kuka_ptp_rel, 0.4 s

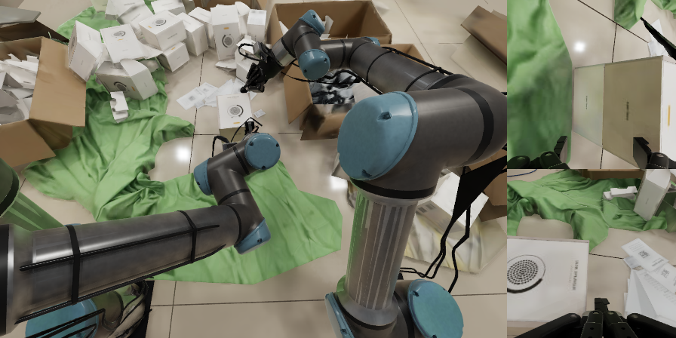R joints 96 -51 71 -112 -48 88, 701 10 167, -5 67 -74, 99 13 5, 0. L joints 24 -74 115 -144 -54 20, 492 -5 125, 61 8 -79, 78 11 62, 73. Camera 69 1 751, 46 -2 -89, -3 -100 1

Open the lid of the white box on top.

R: PTP_REL {A1 0.01, A2 -0.22, A3 0.39, A4 -0.16, A5 0.00, A6 0.01}
L: PTP_REL {A1 0.25, A2 0.24, A3 -0.23, A4 -0.19, A5 -0.06, A6 0.31}
L: GRIP(73.6)
